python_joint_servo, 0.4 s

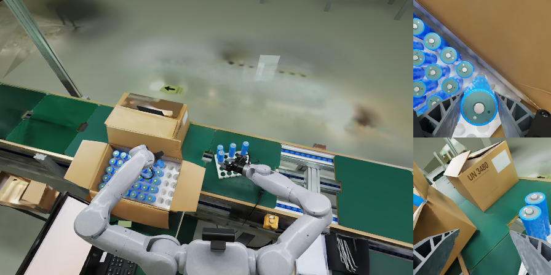R joints 9 -42 -35 -94 120 1 15, 531 -27 216, 49 78 -38, 61 -62 -49, 63. L joints 128 22 -129 -101 -169 28 60, 476 350 279, 43 3 -90, 49 -85 20, 39. Camera -82 30 1354, 56 4 -83, 6 -100 0
right.servo_j([0.150, -0.734, -0.614, -1.642, 2.093, 0.011, 0.262])
right.gripper.move(0.063)
left.servo_j([2.228, 0.383, -2.249, -1.761, -2.950, 0.487, 1.054])
left.gripper.move(0.039)

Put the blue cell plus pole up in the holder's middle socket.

right.servo_j([0.070, -0.584, -0.538, -1.843, 2.339, -0.067, 0.370])
left.servo_j([2.007, -0.133, -2.327, -1.844, -2.931, 0.849, 0.988])
left.gripper.move(0.000)
